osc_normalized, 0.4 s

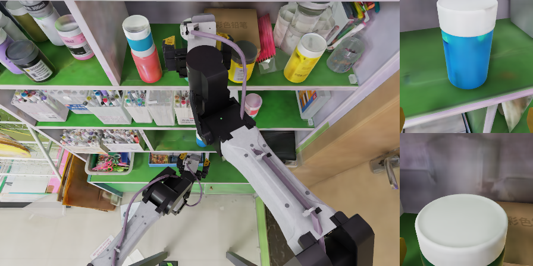R 540 -8 671, 99 13 -7, 13 -99 0, 93. L 455 1 73, 92 -26 -28, -27 -96 0, 88. Camera 134 -22 1044, 42 0 -91, 1 -100 0

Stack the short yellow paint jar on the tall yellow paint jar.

[-0.287, -0.213, -0.101, 0.008, -0.051, 0.025, -0.97, 0.000, 0.000, 0.000, 0.000, 0.000, 0.000, -0.88]
